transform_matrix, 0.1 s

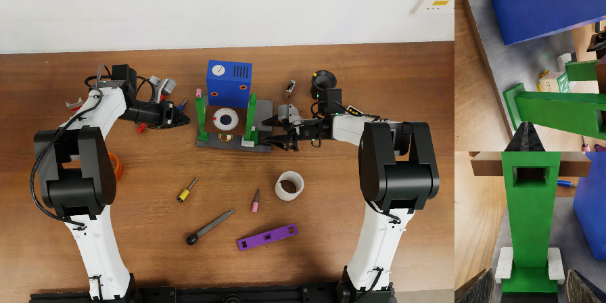R 421 -93 54, 11 96 -27, 99 -12 0, 51. L 455 128 68, 8 -81 -57, -32 -57 76, 2. Camera 70 30 787, 37 -2 -93, -3 -100 1
right matrix: 0.035 0.993 0.113 0.421 0.266 -0.118 0.957 -0.093 0.963 -0.004 -0.268 0.054; gripper: 0.051
left matrix: 0.944 -0.318 0.083 0.455 -0.120 -0.568 -0.814 0.128 0.306 0.759 -0.575 0.068; gripper: 0.002

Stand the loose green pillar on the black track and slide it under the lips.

left matrix: 0.959 -0.279 0.052 0.449 -0.117 -0.555 -0.823 0.116 0.259 0.783 -0.565 0.049; gripper: 0.003
